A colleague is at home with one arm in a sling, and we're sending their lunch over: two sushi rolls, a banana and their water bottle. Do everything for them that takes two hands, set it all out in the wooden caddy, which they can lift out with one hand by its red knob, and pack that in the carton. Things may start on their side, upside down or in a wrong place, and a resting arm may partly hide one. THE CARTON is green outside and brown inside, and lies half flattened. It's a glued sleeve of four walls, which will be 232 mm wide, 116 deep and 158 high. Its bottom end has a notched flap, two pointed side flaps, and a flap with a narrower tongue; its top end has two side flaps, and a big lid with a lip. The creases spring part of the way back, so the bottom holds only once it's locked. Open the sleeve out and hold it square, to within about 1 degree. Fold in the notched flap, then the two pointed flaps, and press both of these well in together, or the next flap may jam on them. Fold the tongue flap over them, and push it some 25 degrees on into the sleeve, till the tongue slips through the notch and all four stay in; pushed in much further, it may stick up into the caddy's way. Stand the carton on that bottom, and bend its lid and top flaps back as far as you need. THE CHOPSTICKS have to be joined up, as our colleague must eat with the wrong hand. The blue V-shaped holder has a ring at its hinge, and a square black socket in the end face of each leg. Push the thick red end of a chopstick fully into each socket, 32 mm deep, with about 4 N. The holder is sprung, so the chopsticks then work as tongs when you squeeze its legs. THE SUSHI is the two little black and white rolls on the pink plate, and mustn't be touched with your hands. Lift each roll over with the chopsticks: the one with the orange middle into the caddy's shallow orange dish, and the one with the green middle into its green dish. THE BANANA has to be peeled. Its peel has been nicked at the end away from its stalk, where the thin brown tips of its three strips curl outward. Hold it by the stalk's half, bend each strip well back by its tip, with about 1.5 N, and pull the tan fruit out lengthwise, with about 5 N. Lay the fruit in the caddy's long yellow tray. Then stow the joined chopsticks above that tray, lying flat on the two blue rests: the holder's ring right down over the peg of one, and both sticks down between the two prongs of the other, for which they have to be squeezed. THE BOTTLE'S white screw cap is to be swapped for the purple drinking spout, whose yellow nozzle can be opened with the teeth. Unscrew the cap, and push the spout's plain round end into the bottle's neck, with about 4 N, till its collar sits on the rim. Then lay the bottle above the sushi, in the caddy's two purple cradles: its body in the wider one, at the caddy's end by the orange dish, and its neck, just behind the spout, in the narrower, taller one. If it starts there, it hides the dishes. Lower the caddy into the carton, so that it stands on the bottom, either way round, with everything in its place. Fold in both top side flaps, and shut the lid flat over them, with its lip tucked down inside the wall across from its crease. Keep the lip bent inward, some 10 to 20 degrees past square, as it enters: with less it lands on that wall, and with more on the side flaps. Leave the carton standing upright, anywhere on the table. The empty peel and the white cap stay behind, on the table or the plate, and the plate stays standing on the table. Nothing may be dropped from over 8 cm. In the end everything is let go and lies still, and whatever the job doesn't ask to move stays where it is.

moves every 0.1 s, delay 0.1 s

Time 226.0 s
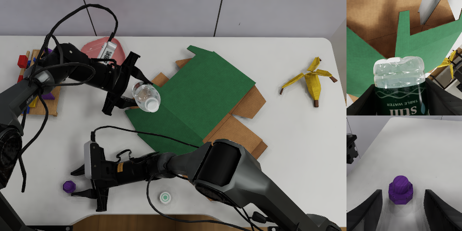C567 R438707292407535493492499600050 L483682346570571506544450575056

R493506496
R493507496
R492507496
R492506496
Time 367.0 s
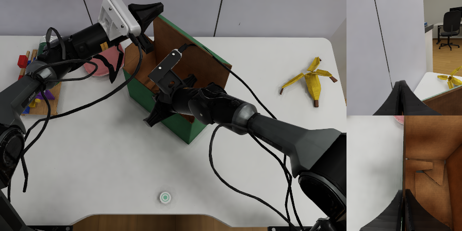C567 R493677340455577546569496573003 L495635373584504554554504416000

L499544502490498506500
L498547503489497507500
L498551503488497508500
L498551503488497508500
L498553503488497508500
L498556503488497509500
L498556503488497509500
L497555503488497509500
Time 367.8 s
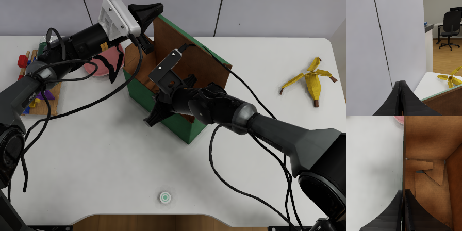C567 R493677340455577546569496573003 L495636373584504554554504416000

L497554503488497508500
L497553503488497508500
L497551503488497508500
L497549503489497508500
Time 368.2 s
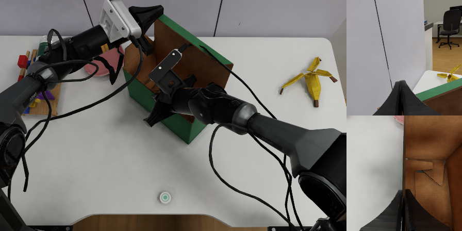C567 R493677340455577546569496573003 L496637373584505554553503416000

L497547503489497508500
L497547503489497508500
L497547503489497508500
L501539506490497506500
L504532509491498505500
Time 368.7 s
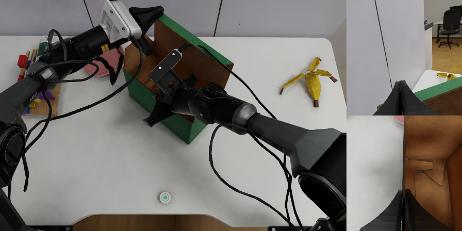C567 R493677340455577546569496573003 L496638373584505554553503416000

L507526511493498504500
L509520512494498503500
L510516513495498503500
L511512514495498502500
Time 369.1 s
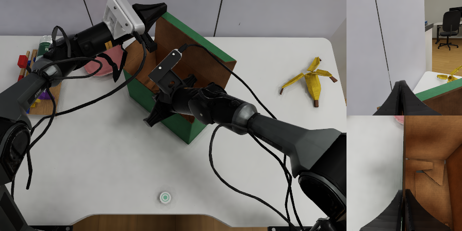C567 R493677340455577546569496573003 L498637376584505553553501415000

L513511516496498502500
L515510518496499502500
L515506518497499502500
L514501517
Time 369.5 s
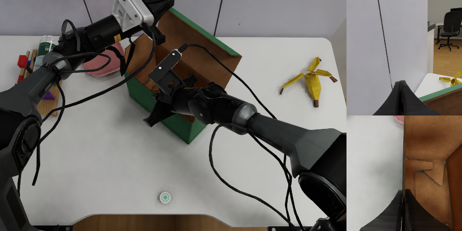C567 R493677340455577546569496573003 L503638381585505553553500415000

L510488511498498501500
L506477505
L503482502
L501490501
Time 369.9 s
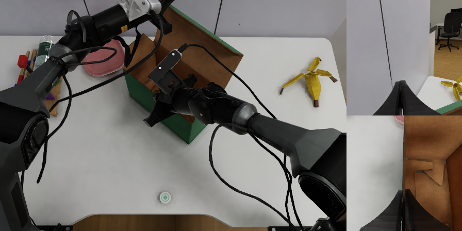C567 R493677340455577546569496573003 L505633384584506553553498415000

L500495500
L500497500
L500496500
L500496499
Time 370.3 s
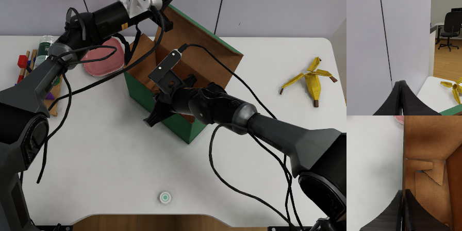C567 R493677340455577546569496573003 L505633384584507554554498416000

L499496499
L499496499
L499497499
L499497500
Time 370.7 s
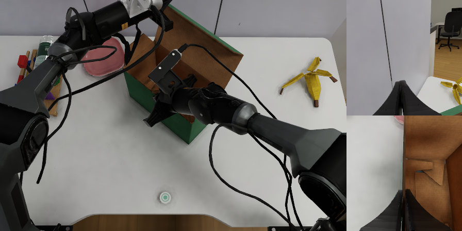C567 R493677340455577546569496573003 L505633384584507554554498416000

L500497500
L500497500
L500497500
L499498500
L499498500
L500498499
L500497499
L500498499
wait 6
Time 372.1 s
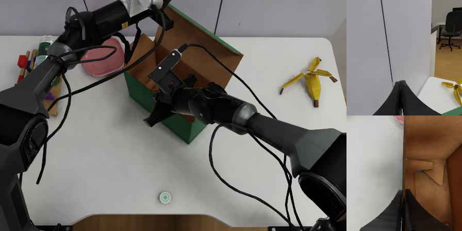C567 R493677340455577546569496573003 L505632384584507554555499416000

hold
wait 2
R500500500500500500521
R500500500500500500521
R498498502501500501513
